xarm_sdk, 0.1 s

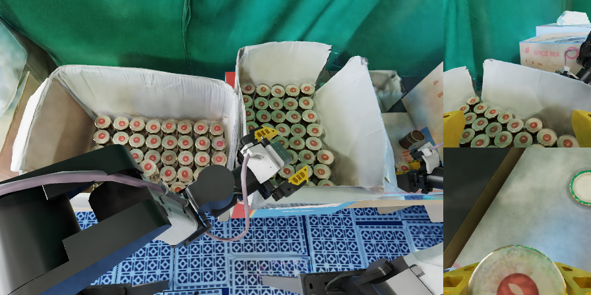R 291 -561 226, 50 39 -78, 51 -86 -10, 47. L 258 -148 461, 52 -85 5, -85 -52 -6, 84. Camera 53 5 888, 46 -5 -89, -5 -100 3
right.set_servo_cartesian([291.1, -560.8, 226.2, -172.5, -38.4, 25.9])
right.set_gripper_position(427)
left.set_servo_cartesian([257.9, -147.9, 460.9, -51.1, -85.3, 172.4])
left.set_gripper_position(762)

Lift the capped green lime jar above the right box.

right.set_servo_cartesian([304.3, -590.9, 299.7, -180.4, -39.8, 30.9])
right.set_gripper_position(363)
left.set_servo_cartesian([257.9, -147.7, 460.7, -50.7, -85.3, 172.0])
left.set_gripper_position(752)
